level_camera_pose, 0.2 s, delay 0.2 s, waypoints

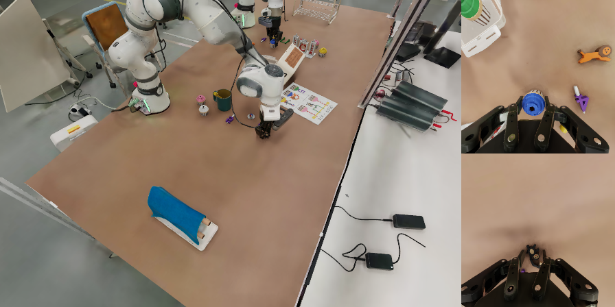R 142 842 727, 0 100 0, -68 0 -73, 46. L 270 831 1530, 5 99 -9, -52 10 85, 53. Camera 858, -2 81 59, 100 3 0
R536711432500600500432500427046 L568708633505599491448510585053

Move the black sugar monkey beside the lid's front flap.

R536711432500600500432500426046 L568707633504600492448509585052
